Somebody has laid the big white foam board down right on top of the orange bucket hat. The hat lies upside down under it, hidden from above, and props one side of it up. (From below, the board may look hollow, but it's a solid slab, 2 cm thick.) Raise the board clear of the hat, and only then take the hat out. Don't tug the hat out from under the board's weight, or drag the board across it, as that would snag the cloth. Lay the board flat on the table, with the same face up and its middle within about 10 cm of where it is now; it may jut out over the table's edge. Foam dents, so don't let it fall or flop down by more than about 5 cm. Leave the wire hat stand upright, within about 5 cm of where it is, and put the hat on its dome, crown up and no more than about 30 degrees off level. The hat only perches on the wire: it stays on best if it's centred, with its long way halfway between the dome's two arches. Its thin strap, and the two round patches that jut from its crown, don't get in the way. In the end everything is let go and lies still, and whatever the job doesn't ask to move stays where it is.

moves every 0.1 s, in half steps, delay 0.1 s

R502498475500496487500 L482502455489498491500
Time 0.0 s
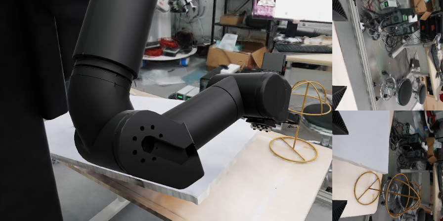C527 R576602441530556577593501463108e489553338 L476600584566555551561500420109e409563470

R504496449498490473500 L465504409482496481500
R504508418493488467500e497434419 L447512379475494477500
R505508407492488462500e507424415 L443512368474494475500e435512393
R499514403490486461500 L438510366474494475500e429502389
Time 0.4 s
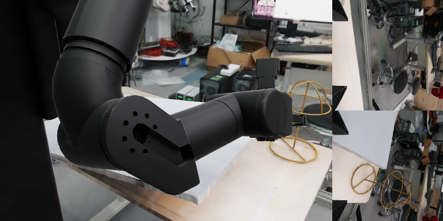C527 R577599432536548580593480470108e487546329 L471600565573552544561480423109e404566456

R496516406493486461500 L431516364473494478500
R493520414493486461500e513454460 L439512363471492475500
R488524421492486460500e524460466 L440512365471492475500e424464386
R473532434492484462500 L433516365472494476500
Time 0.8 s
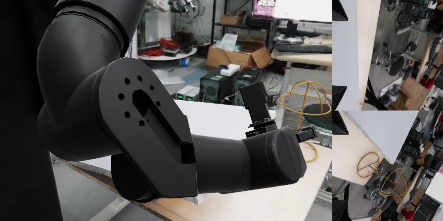C527 R578600417542540582586454478108e488537320 L462601540581545538557456431109e394565435

R469536439494486463500 L432518361471494478500
R470538444495486460500 L435516361471494478500e419420398
R473538447495488460500e524508503 L436518363472494479500
R470536452495488460500e527508504 L437522362471494478500
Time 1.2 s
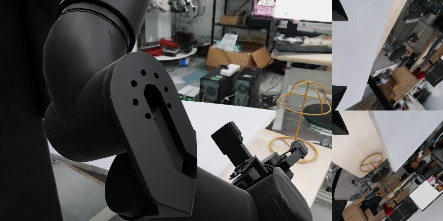C527 R571606404542530585570429491108e490536319 L450601513587535534548433444109e378553414

R461540457495484460500 L442518361469494476500e447408432
R462540459498486460500 L443520359469496476500e455414447
R468540459496488461500 L446520359469496476500
R465538462495486460500 L450522364469494476500
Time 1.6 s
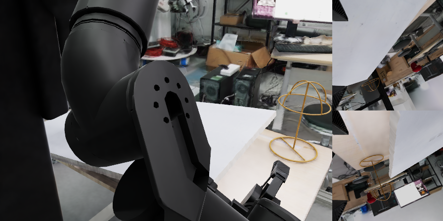C527 R563613395541519589544410499108e494538320 L439603486592524531536415460109e368536400

R462538461496486459500 L453522367470494473500e479448478
R466536469497488466500 L455528367470494473500e478464493
R468534475497488471500 L458532368468496475500
R478524480498490476500 L471540373468496475500
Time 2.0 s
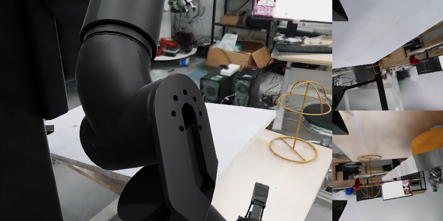C527 R555621386536509593513401505108e498542323 L428607456595510531516403483109e364527395

R483520483497494481500 L478548385470494473500
R491512492498498491500 L511574417472494474500e515570542
R497506500 L537596448475494477500e530600566
L556592473480498480500
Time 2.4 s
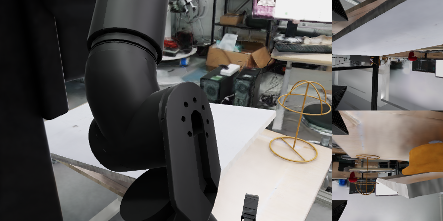C527 R552624383533507594502400507108e499544326 L426619435594499535497400504109e368534399

L562584487484498485500
L555554503492500491500
L549530511e521532534
L525512508e500512518
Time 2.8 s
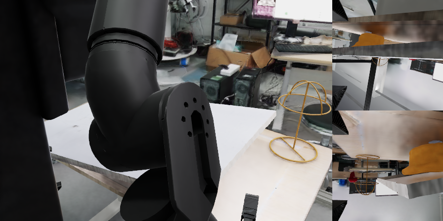C527 R552624383533507594502400507108e499544326 L436633433593493536488402513109e377551410

L509504495
hold
hold
hold
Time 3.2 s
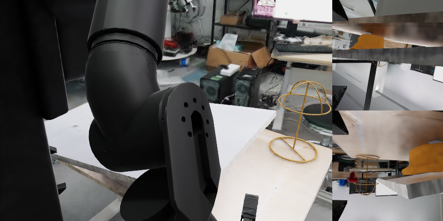C527 R552624383533507594502400507108e499544326 L438634433593493536488402513109e378552412

hold
L534498516503500500460
L566494531504498499460
L573488533506498495460
L562490526505498496460
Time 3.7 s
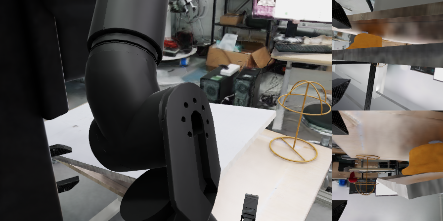C527 R552624383533507594502400507108e499544326 L446634437593493536488401511082e379552412

L538494517503500497460e495506515
L519496507502500499460e484504521
L508500494500504500460
L506498492499502498463
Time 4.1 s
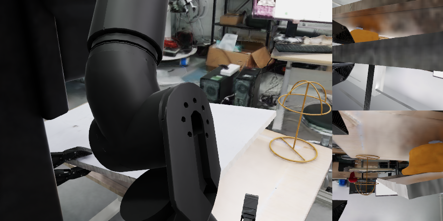C527 R552624383533507594502400507108e499544326 L452633441592491537487401509038e379554414

L502500499500500500475
L500500500500500500481
L497486503499500498482
L494474502495500497482
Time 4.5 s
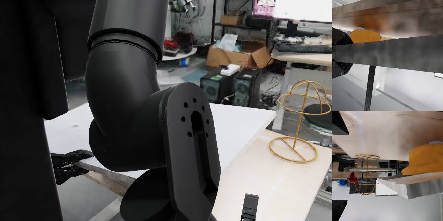C527 R552624383533507594502400507108e499544326 L453632440593491536486401509019e378553414

L480456504492502491490
L470444505492504488490e442472512
R464500520500500503500 L463438506491504487490e435468519
R429502540500502506500 L466434500490506485490
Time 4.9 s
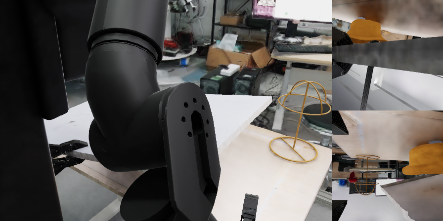C527 R551624384533507594502400507108e498544326 L448624442592487536481403515020e370548414

R397502551502504509500 L467432504489506483490
R388502556501504510500e434478490 L467434510489504483490
R383502560501502510500e444474490 L472448511492502488490
R377502562502500512500 L480460507494502490490
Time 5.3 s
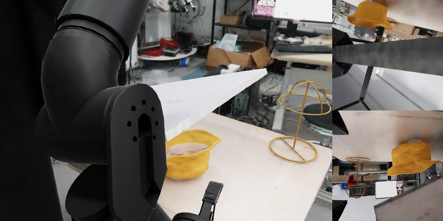C527 R533625395536509593507401507108e484541325 L442611443592481534472407523020e360542417

R384502564500504513500 L490476503498500494490
R395500565501504510500 L497492503
R406500569501504510500e474494506 L501496502
R414502575501504510500e490502506 L500496503
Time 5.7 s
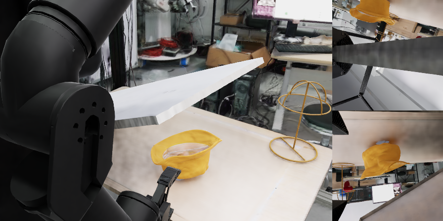C527 R512626406537512592514401507108e473539327 L440608444591479534469408525020e357540417

R421502580503498510500 L500496503
R442502583502502509500 L500496503
R468502567501502504500
R476498552502502506500e513516510 Le495502510
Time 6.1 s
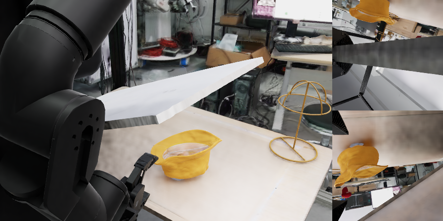C527 R497627423538515591521403507108e469541331 L440608444591479534469408525019e357540417

R491500526e524512498 Le495502510
R488496513
hold
hold
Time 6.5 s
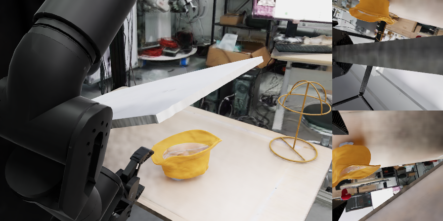C527 R495627428539515591523403506108e470542332 L440607444591478535469408525019e357540418

hold
hold
hold
hold
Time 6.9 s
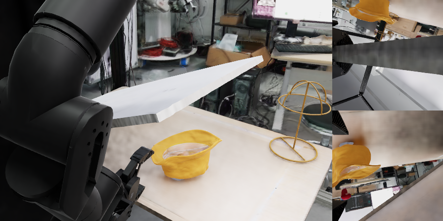C527 R495627428539515591523403506108e470543332 L440607444591478535469408525019e357540418

hold
R509510529500500497460
R519520560502502496460
R523518570505502496460
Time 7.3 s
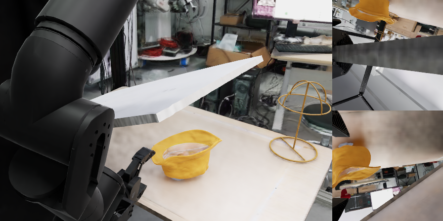C527 R496629431539515591522403506094e471544333 L440607444591478535469408525019e357540418

R518516561503502497460e536540533
R511510535502502499460e541528515
R495502522502496499460
R494502508500498500460
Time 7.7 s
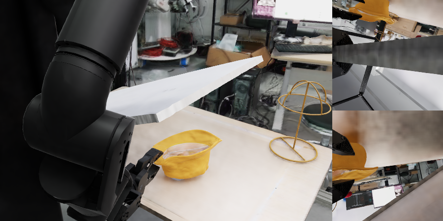C527 R500632441541513590521402504039e476551339 L440607444591478535469408525019e357540418

R498500501500500500468
R500500500500500500482
R498500501500500500495
R498500501500500500495
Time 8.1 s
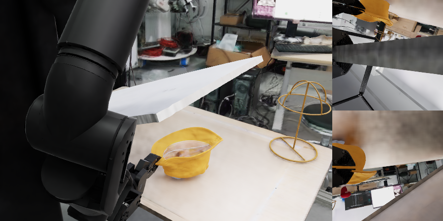C527 R499632442541513590521402504006e476551339 L440607444591478535469408525019e357540418

R500500500500500500495
R511478491
R524458482
R549448461501500502495e553468436
R567446449503502503495e569462430
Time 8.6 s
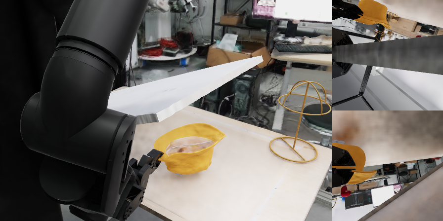C527 R501628441540513591521402504006e477549336 L440607444591478535469408525019e357540418

R577456442504500505495
R590466436506502510495
R605472429506504510495
R608470429506506510495
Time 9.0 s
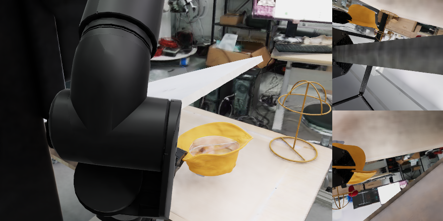C527 R520618428542512590528404500006e492540323 L440607444591478535469408525019e357540418

R605466432510508518495
R606460433514510522495
R603452436516512528495
R600448436517514533495
